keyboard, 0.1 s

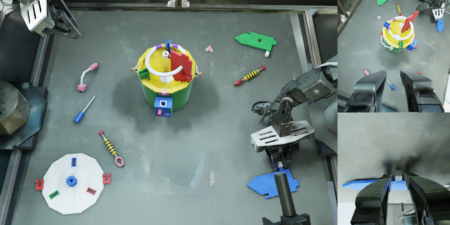R 286 823 250, 10 90 -41, 97 0 24, 19. L -202 527 454, 56 83 8, 33 -14 -93, 23. Camera 836, -1 90 44, 100 1 0

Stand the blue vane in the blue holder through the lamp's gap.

R> x19
